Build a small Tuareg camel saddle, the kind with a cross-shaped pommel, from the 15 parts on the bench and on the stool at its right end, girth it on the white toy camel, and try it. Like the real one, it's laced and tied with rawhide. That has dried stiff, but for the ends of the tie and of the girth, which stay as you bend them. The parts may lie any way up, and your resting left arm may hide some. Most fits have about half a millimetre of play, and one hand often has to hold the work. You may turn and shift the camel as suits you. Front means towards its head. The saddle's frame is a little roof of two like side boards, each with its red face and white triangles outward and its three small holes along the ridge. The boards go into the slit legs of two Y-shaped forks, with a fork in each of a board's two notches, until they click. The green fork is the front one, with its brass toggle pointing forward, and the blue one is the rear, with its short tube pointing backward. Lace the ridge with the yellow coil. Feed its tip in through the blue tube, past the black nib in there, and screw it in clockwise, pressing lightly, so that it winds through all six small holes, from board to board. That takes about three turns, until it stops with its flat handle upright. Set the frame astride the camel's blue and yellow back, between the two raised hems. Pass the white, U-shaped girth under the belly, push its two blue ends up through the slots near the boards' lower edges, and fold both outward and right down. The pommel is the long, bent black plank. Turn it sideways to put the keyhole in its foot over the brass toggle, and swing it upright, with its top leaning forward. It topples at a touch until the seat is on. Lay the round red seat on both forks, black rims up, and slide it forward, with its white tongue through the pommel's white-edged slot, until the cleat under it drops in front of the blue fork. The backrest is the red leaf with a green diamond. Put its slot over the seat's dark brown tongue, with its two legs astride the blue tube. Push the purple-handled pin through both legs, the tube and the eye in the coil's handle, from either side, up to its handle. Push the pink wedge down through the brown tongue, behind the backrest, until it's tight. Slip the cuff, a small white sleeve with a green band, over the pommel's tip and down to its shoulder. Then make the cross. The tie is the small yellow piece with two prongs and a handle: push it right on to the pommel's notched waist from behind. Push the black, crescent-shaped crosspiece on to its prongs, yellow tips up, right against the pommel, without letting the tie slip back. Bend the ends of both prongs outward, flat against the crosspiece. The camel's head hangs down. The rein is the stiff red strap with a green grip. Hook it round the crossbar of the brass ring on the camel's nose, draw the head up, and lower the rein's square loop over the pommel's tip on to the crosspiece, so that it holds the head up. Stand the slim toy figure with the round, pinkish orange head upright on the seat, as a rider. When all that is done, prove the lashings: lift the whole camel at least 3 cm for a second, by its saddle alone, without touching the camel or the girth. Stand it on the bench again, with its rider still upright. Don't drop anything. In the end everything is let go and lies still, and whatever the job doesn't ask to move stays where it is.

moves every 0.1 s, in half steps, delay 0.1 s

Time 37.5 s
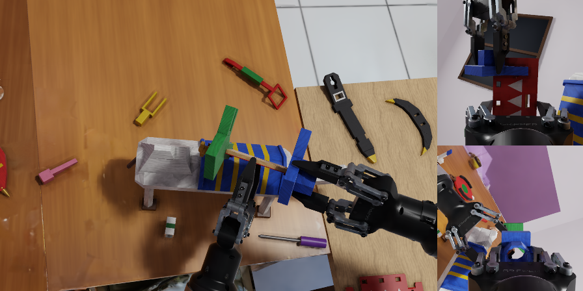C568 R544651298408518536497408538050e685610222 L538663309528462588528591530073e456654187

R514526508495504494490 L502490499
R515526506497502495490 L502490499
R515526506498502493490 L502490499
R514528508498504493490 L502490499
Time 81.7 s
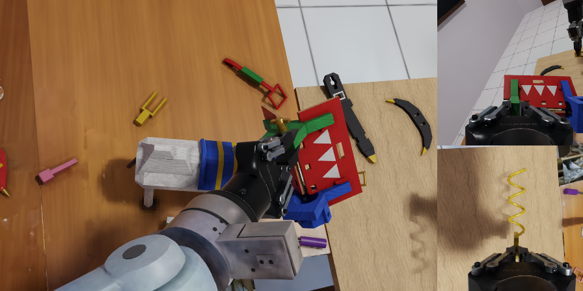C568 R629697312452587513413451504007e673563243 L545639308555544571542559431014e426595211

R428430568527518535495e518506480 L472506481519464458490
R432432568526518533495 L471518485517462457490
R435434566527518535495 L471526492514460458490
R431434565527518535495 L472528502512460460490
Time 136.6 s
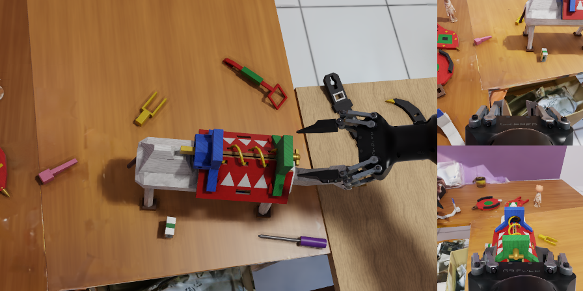C568 R552667311413549503504500600066e668627235 L478694239504573568600497497039e449597114

L448546408499442498500
L450550421499440502500
L451552433501440504500
L462542458505448506500
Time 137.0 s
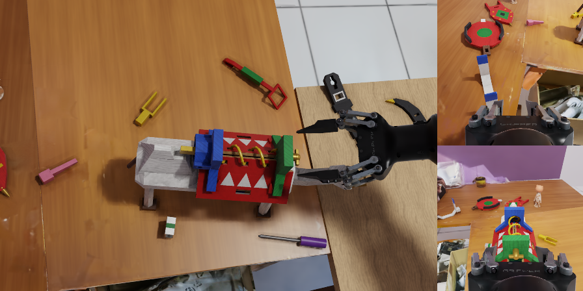C568 R552667311413549503504500600066e668627235 L466702224474572564592500538039e468600102

L467538469504454507500
L484522489503474503500
L502510501502494499500
hold
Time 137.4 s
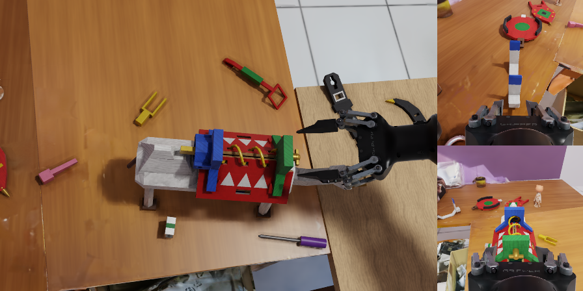C568 R552667311413549503504500600066e668627235 L462707220459570559583501556039e479608099

hold
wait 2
R487518500 L494522507
R477534501502500501500 L490542514499498502500
R467536499 L486540519
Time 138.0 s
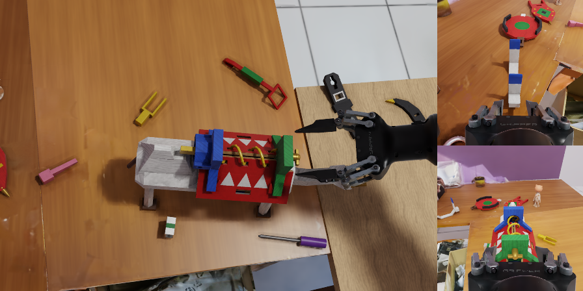C568 R550670312413549504504499600066e666628235 L461711221459570559583502556039e479611100

R468526501 L487530521
R480510503502500501460 L492516514502500501460
R494504500502500501460 L498506508502502501460
R499500502500500500460 L502502501500500500472
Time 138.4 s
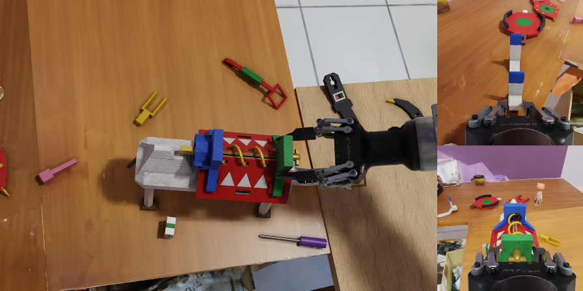C568 R546673312413549504504499600048e664630236 L459714224458569559583502556021e478616102

R500500500500500500460 L502502501500500500479
R500500500500500500460 L500502500500500500479
R500500500500500500460 L500502500501500498479
L500488500
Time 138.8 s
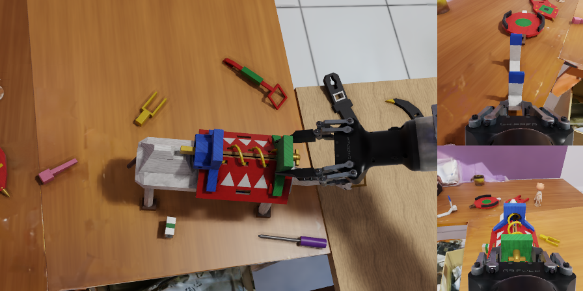C568 R546673312413549504504499600048e664630236 L459714224459569559583501556021e478616102

L501474498
L500464500
L497464503
L497470503
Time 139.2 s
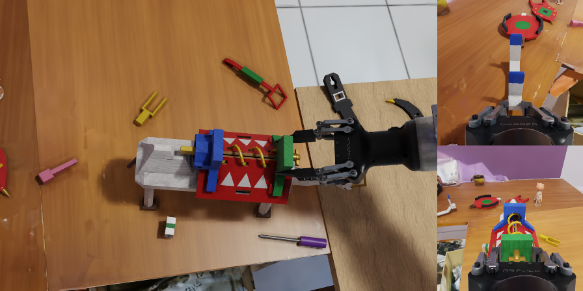C568 R546673312413549504504499600048e664630236 L460710223459570559583501556022e478613101

L498476501
L498480501
L496482501
L497482503
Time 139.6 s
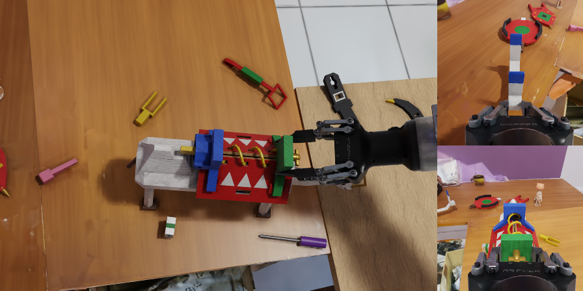C568 R546673312413549504504499600048e664630236 L459706223459570559583501556021e478611101

L498484501
L498484501
L498486501
L497490503
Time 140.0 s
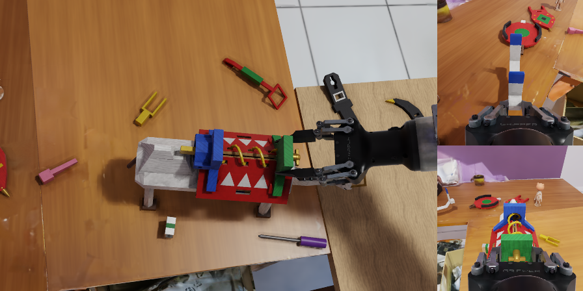C568 R546673312413549504504499600048e664630236 L460704223459570559583501556021e478610100

L497494503
L496496501
L498496501
L498496501
L498496501
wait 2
